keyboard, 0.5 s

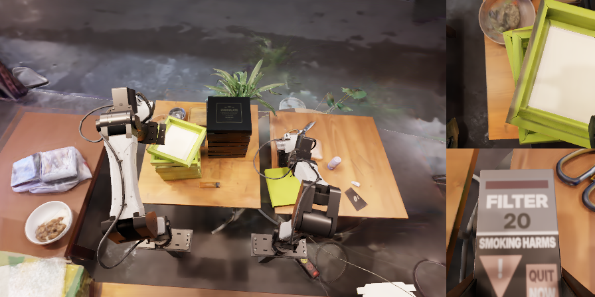R 287 923 513, -7 77 63, 99 0 11, 49. L -232 683 450, 1 88 47, 100 2 -7, 98. Camera 1000, 2 86 50, 100 -3 0

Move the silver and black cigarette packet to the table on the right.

R> d27 f29 w19 e3 x4
